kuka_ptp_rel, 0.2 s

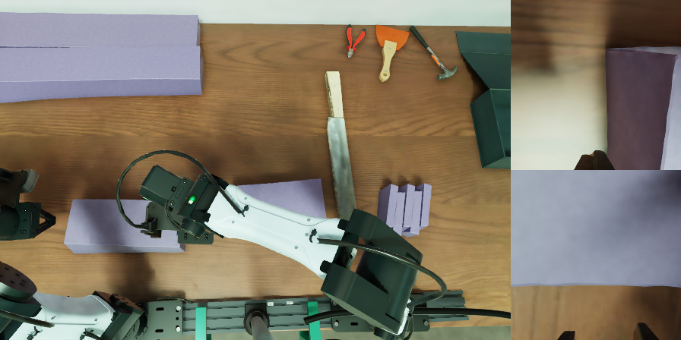R joints 63 116 85 -46 -5 -27, 192 133 66, 2 19 -98, 100 -2 1, 23. L joints 52 100 62 -60 21 56, 201 429 71, 19 -30 -94, -3 -95 30, 0. Camera 64 30 785, 32 -4 -95, -3 -100 4

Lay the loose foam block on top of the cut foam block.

R: PTP_REL {A1 0.25, A2 0.69, A3 0.15, A4 0.42, A5 0.10, A6 -0.04}
R: GRIP(22.0)
L: PTP_REL {A1 -0.06, A2 0.14, A3 -0.84, A4 0.92, A5 0.08, A6 -0.35}
